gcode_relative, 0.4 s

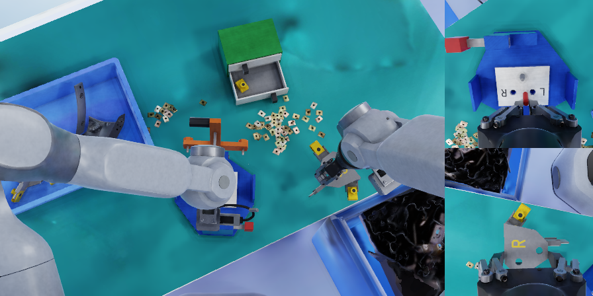R 414 -239 87, 8 4 -100, -59 81 -1, 72. L 401 20 55, 23 -1 -97, 6 100 0, 10. Camera 115 3 1254, 29 0 -96, -2 -100 0

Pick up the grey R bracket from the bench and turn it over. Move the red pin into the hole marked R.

T1 G91 G1 X0.0 Y-0.6 Z5.7 A-0.1 B-0.1 C0.1 S57.8
T2 G91 G1 X-0.6 Y-10.4 Z0.1 A0.0 B0.0 C-0.1 S0.0
